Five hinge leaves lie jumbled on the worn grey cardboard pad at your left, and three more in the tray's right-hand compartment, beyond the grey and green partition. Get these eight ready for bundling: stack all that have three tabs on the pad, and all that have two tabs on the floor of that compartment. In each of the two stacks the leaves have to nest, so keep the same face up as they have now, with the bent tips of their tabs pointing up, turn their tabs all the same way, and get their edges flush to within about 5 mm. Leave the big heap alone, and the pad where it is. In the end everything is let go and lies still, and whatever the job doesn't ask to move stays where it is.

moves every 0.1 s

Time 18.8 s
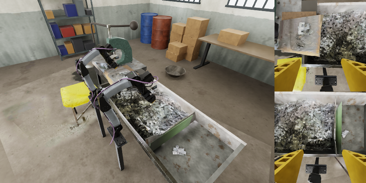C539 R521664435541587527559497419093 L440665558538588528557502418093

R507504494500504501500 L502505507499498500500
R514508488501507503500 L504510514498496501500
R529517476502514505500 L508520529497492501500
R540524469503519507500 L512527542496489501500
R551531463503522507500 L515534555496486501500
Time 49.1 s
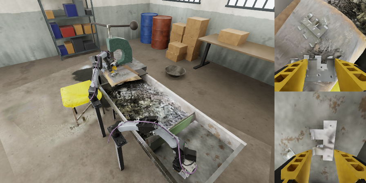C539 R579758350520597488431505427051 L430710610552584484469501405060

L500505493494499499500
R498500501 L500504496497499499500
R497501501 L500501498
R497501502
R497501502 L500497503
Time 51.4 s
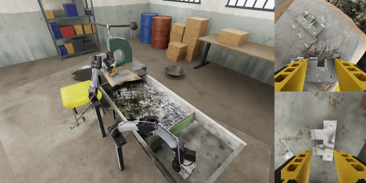C539 R578759350519597488431505428051 L430714608554582483469501405060

R493520502502500504500 L498515503505504503500
R493521503503500504500 L498513502504504503500
R493520503502500504500 L498509501504504503500
R493520503502500504500 L498505501503504503500
R493520503503500504500 L498504499502503503500
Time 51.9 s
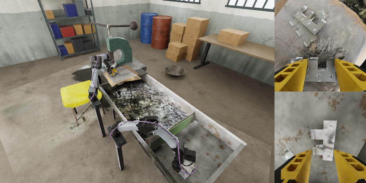C539 R578759350519597488431505428051 L430717608554583484468502405060

R493520503503500504500 L498503499502503503500
R494518503502500504500 L498503499502503503500
R497510502 L498503499502503503500
L499503499502503502500
R503496500 L500502499
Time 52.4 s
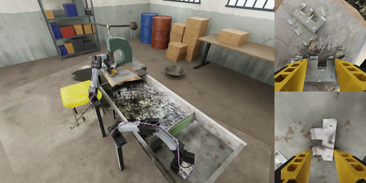C539 R576765351515598490431503428051 L429718609552584484466503406060

R503495500
R503495499
R503496499
R503496500
R502497500
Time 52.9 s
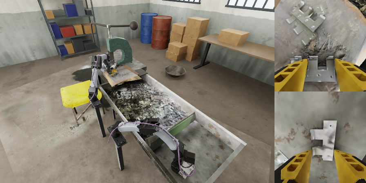C539 R577765350516598490431504428051 L429719609551585484465503406060

hold
hold
hold
hold
hold
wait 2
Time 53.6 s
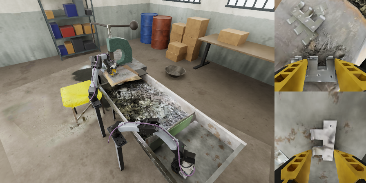C539 R576764350516598490431504428051 L429718609551585485465504406060

hold
hold
R500500500500500500514 L500500499499500500514
R500500500500500500511 L500500499499500500512
R500499500500500500507 L500500499499500500508
hold
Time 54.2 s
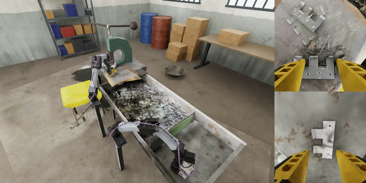C539 R576764350516598490431504428063 L429718609551585485465504406072

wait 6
R506483497499500496500 L501482500504500498500
R512465495497500493500 L501464500509500496500
R516455504496496493500 L513454499509491499500
R521445514496492492500 L526449498507482502500
R521457538498482498510 L545466498499468508500
R520475562501473505510 L557489502492457512500
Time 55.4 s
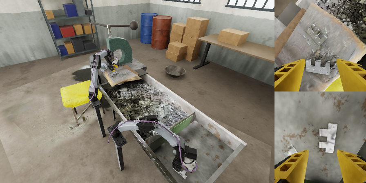C539 R581756355519598489437504422069 L439701605550586498478510403072

R516488573502469509506 L554511508488450514500
R508497574504469512500 L547520515489447514500
R498509559505474513500 L534518522494450512500
R491520546505478514500 L529517528497455510500
R487526533504484513500 L521520527499463507500
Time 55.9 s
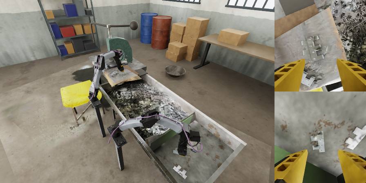C539 R588750379514599497467502405072 L458702602535594506525497403072

R488526525504488510500 L517522525501470505500
R491523516503493507500 L509522522502478503500
R494521512503495504500 L506521522504485502500
R496519509502497503500 L503524521503491501500
R496517507502498503500 L502528519502494502500
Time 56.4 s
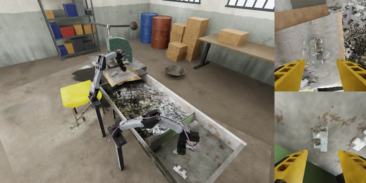C539 R587754382509600499473502404072 L461704604531595511543497410072

R496517507502498502500 L502525517502495502500
R497516507502498502500 L502523517503496502500
R497515506502498502500 L502523517502496502500
R497515506502498502500 L502522516502496502500
R497515506501498502500 L502521516502496502500
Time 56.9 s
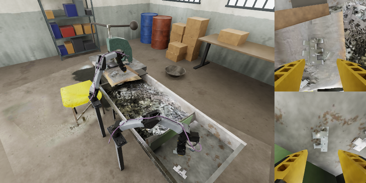C539 R586755382508600500474502403072 L461705604530595511544497410072

R497514506 L502521516503497502500
R498510505 L502518514502497501500
R498506504 L502511511502498500500
R499503501 L502502508
R499502499 L500498505
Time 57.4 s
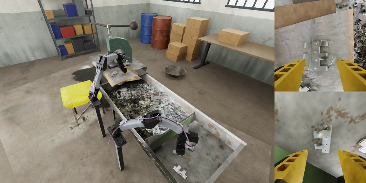C539 R585758384507600501476502403072 L462711608529595514546499411072

L499498502
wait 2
L499499498
L500498498
L500498499
L500497499
L500497499
L500497499
L500498499
L500497499
L500498499
L500498499
L500498499
L500498499
R498505500501500501500 L499502499500500501500
R496510501501500502500 L499506499499500502500
R494516502501500503500 L499512499498500503500
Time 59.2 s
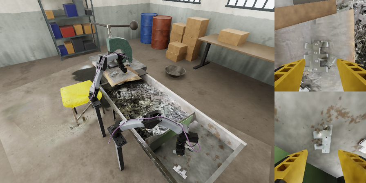C539 R585759384506600501476502403072 L462711608529595514546499411072

R492522503501500505500 L498518500498500504500
R493522502501500504500 L497521500497500504500
R494518501501500503500 L497524500497500504500
R498510500 L498525500496500505500
R500506500501500501500 L498525501497500505500
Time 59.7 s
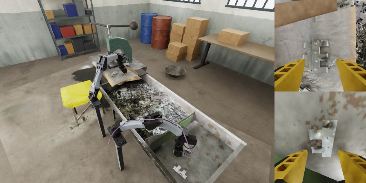C539 R582766385501600502475502403072 L461713608527595513546498411072

R500505501 L499522502497500504500
R500505501 L499518501498500503500
R502502501 L499515501499500503500
R502502501 L499515501
R502502501 L499515501
R502502501 L500515501
